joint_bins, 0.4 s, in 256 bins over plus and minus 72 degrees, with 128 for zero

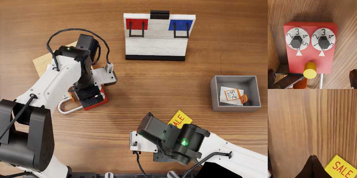R joints 61 71 42 -46 0 -27, 115 -38 101, 13 22 -97, 99 -5 12, 0. L joints -14 101 67 -57 -1 53, 297 178 82, 0 0 -100, -92 -39 -1, 87. Camera 12 24 910, 33 0 -94, -2 -100 -1

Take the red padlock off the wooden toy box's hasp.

128 128 128 128 129 128 0 129 131 122 137 128 130 246
